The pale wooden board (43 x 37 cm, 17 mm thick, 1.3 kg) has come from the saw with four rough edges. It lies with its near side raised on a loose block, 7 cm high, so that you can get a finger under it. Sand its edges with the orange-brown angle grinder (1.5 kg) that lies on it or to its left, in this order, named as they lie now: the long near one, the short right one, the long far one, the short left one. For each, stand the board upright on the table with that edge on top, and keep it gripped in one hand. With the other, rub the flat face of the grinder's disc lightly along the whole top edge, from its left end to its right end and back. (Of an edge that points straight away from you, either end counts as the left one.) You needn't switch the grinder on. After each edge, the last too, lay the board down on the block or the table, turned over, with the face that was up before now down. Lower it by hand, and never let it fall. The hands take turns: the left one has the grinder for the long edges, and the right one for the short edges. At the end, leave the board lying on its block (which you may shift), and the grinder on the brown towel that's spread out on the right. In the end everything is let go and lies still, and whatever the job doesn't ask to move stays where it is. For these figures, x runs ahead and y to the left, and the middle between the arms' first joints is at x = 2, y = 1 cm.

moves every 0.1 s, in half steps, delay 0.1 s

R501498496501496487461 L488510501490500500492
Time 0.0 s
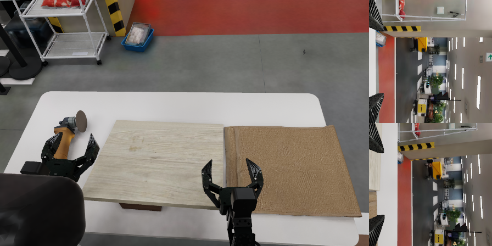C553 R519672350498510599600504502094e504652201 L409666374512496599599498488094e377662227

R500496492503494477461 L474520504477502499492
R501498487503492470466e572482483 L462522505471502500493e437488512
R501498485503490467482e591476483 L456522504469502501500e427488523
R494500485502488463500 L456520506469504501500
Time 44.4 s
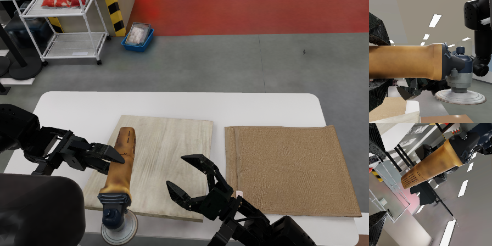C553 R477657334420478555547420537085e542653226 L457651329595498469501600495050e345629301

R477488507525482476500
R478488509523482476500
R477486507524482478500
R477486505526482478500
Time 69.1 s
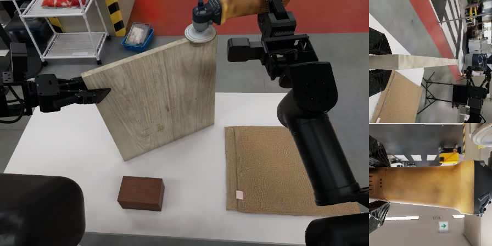C553 R543601427491494599502400495047e559630280 L442633379585535539541500409017e330616291

R442502472 L497506503
R439504477 L497506503
R431508477498494500490 L497506503
R436504472 L498506502
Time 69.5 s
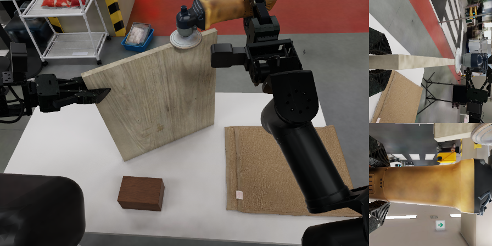C553 R534600422491494599501400494047e558633278 L442633379585535539541500409017e330616291

R439506477 L498506502
R433506476 L498506502
R436506472 L498506502
R441504477 L498506502
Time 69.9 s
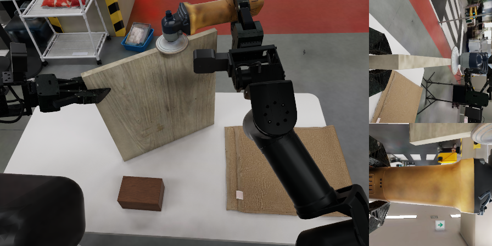C553 R524599417492494600501400494047e555636278 L442633379585535539541500409017e330616291

R435506476500494500490 L498506502
R438506473e474524502 L498506502
R439506477e476522503 L498506500
R435508476 L498506500
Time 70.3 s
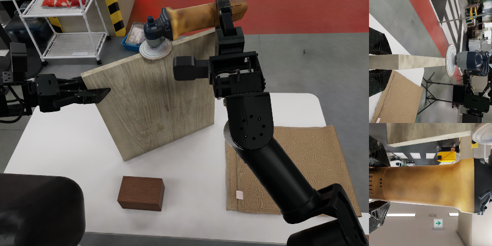C553 R513599413491493599500400493047e552639278 L442633379585535539541500409017e330615291

R438504471498500498490 L498506502
R439504475 L498506502
R431504477498494500490 L498506500
R432502473 L498506500
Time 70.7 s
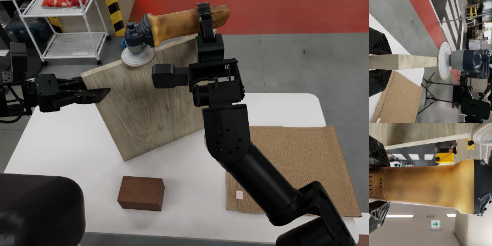C553 R503599408492494599500400494048e547642280 L441633379585535539542500409017e330615291

R437502477 L498506502
R435504476500494500490 L500506502
R436500472 L500506500
R437502476 L500506500
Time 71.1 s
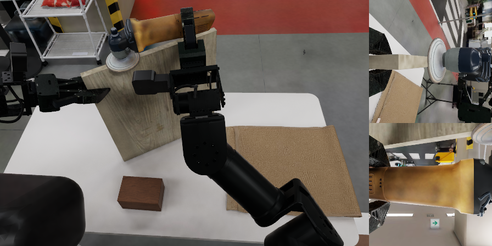C553 R493599403492494599499400493047e542645282 L441633379585535539542500409017e330615291

R435504478498494498490 L500506500
R446500478 L500506500
R439500477 L500506500
R460504485 L500506500
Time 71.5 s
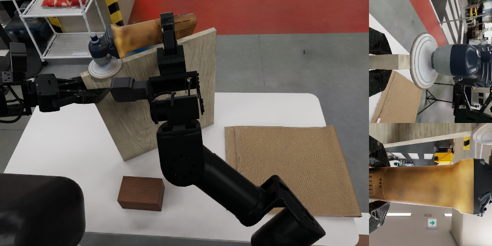C553 R482598399491494599498400494048e536647285 L441633379585535539542500409017e330615291

R471504488e479512499 L500506500
R470502486e475512500 L500506500
R468506487 L500506500
R475508489 L500506500
